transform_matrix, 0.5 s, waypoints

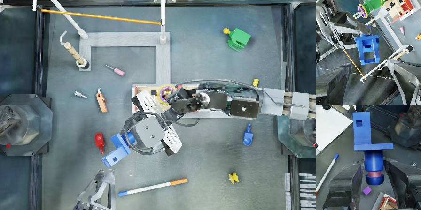R -33 85 250, -43 75 -50, 83 55 11, 30. L -108 130 294, 86 -34 -39, -17 52 -84, 57. Camera -3 4 857, 8 2 -100, 1 -100 -2
right matrix: -0.356 0.828 -0.434 -0.033 0.368 0.551 0.749 0.085 0.859 0.107 -0.501 0.250; gripper: 0.030
left matrix: -0.482 -0.172 0.859 -0.108 -0.785 0.519 -0.337 0.130 -0.388 -0.837 -0.386 0.294; gripper: 0.057

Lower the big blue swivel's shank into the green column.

right matrix: -0.350 0.838 -0.419 -0.027 0.354 0.533 0.769 0.090 0.867 0.120 -0.483 0.262; gripper: 0.000
left matrix: -0.478 -0.181 0.859 -0.102 -0.799 0.497 -0.339 0.134 -0.365 -0.849 -0.382 0.302; gripper: 0.058
